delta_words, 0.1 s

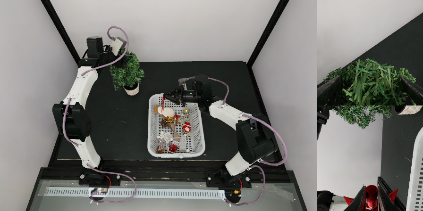R 9 722 515, -95 22 22, 23 97 3, 13. L -190 638 715, 54 44 72, 76 11 -64, 61. Camera 941, -3 84 54, 100 4 0

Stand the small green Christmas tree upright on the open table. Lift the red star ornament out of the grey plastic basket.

R left 27 down 1 near 2 tipnear 3 ccw 4 tipleft 8 close 13 L left 17 up 6 away 57 tipaway 3 ccw 12 tipleft 2 close 10
